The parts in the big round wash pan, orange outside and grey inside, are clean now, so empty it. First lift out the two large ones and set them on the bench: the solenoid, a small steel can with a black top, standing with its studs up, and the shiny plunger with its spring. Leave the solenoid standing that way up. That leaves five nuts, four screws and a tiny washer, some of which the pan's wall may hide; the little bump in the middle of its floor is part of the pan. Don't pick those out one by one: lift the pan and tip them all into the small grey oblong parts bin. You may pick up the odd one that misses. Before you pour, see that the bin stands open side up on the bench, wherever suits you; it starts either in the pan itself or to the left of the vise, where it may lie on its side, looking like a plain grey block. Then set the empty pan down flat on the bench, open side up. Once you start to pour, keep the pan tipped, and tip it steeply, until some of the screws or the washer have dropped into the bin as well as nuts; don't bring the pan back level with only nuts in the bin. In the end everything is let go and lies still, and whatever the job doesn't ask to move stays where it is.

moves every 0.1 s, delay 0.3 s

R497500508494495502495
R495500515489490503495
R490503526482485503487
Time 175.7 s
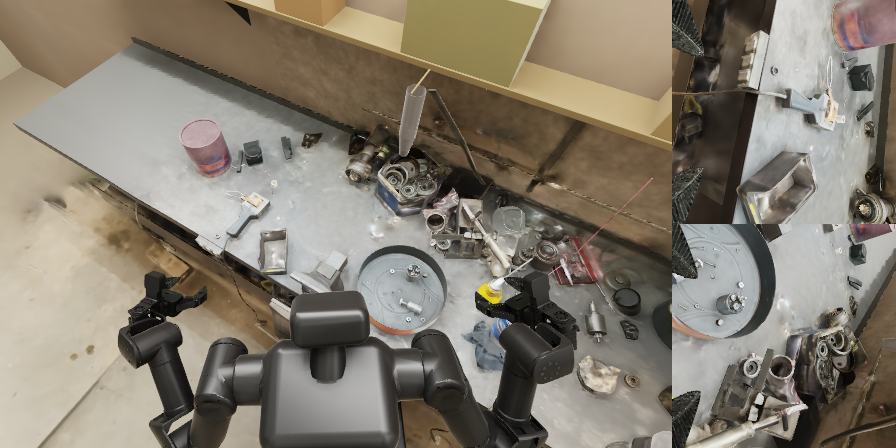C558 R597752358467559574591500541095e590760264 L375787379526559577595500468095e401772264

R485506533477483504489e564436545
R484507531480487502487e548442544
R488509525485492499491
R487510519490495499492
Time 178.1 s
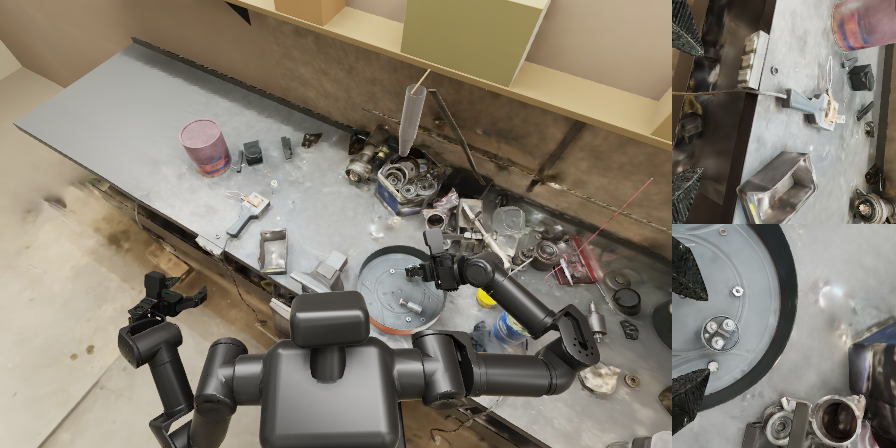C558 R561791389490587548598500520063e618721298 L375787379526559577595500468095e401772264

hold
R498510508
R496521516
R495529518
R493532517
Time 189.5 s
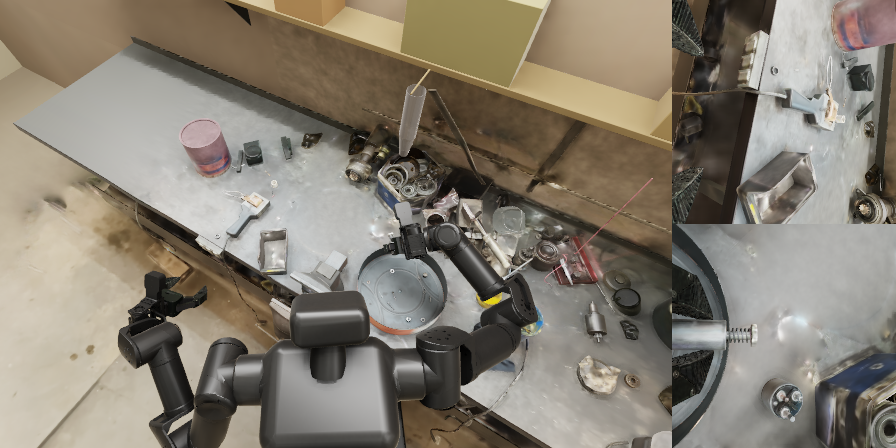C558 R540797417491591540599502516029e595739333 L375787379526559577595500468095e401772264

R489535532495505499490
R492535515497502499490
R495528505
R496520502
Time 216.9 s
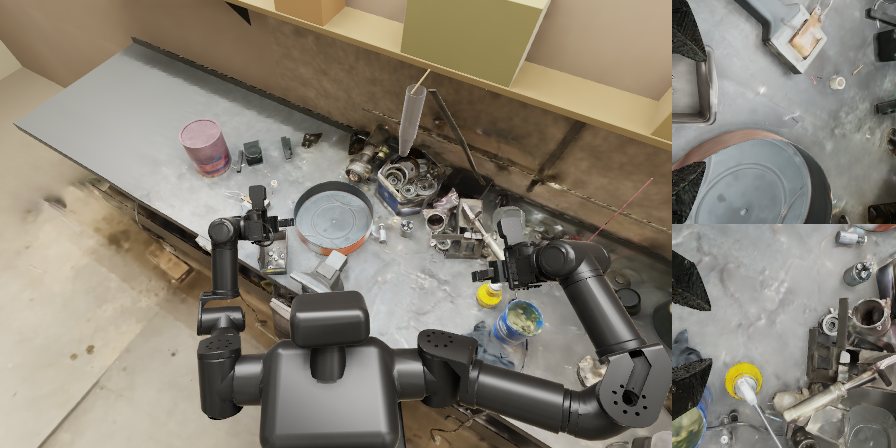C558 R599752361499595531600500503046e613676271 L436786430507582557599490503089e410760334

L501503498
L501501499
L500501499
hold
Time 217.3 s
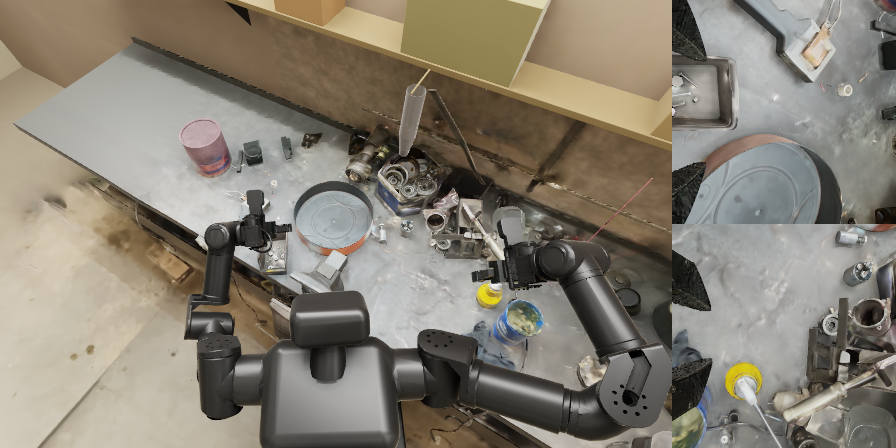C558 R599752361499595531600500503046e613676271 L435784426505583556600492503089e404760331

hold
hold
hold
hold
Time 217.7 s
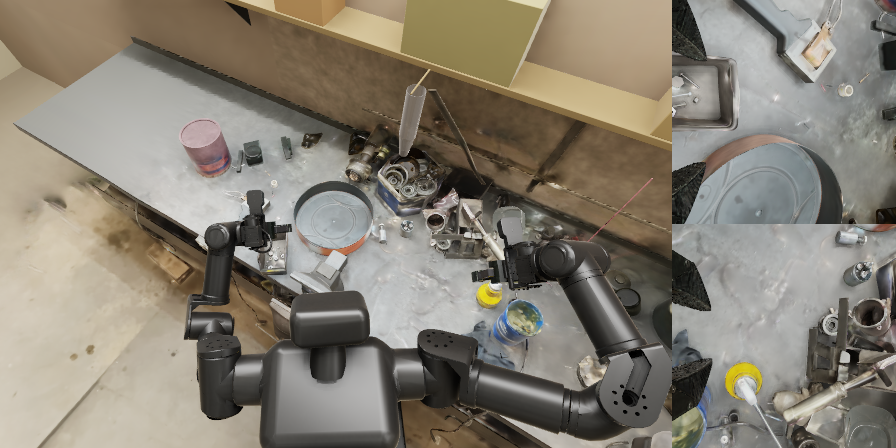C558 R599752361499595531600500503046e613676271 L435784425505583556600492503089e404760331

hold
hold
hold
hold
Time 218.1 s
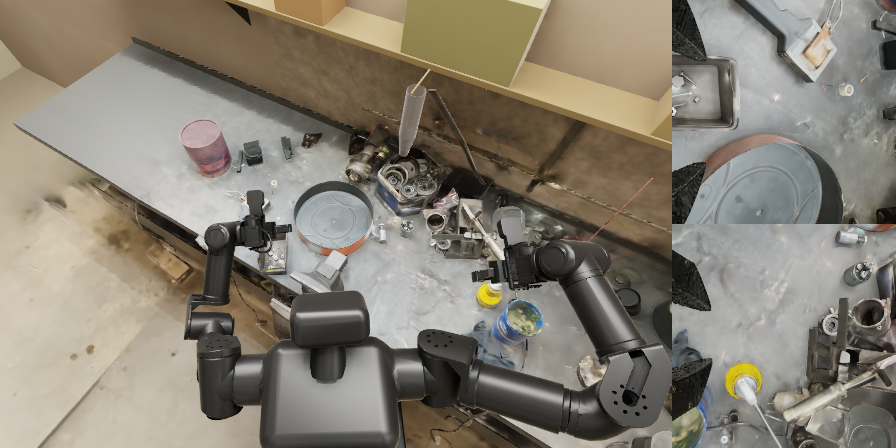C558 R599752361499595531600500503046e613676271 L435784425505583556600492503089e404760330

hold
hold
hold
hold
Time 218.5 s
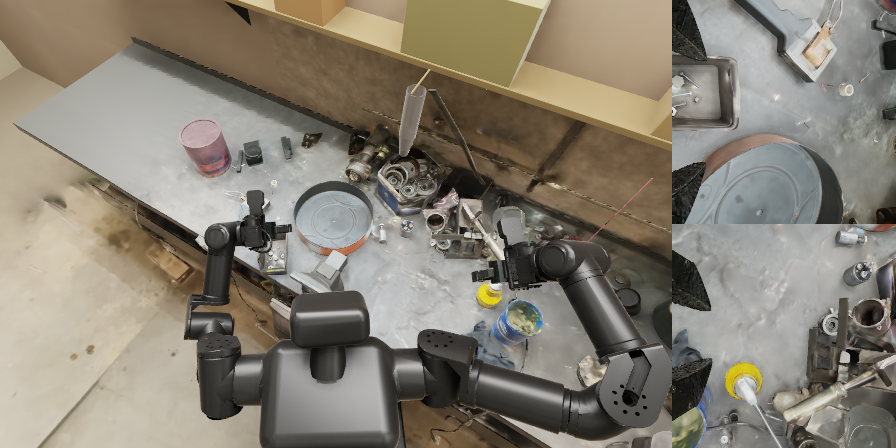C558 R599752361499595531600500503046e613676271 L435784425505583556600492503089e404760330

done
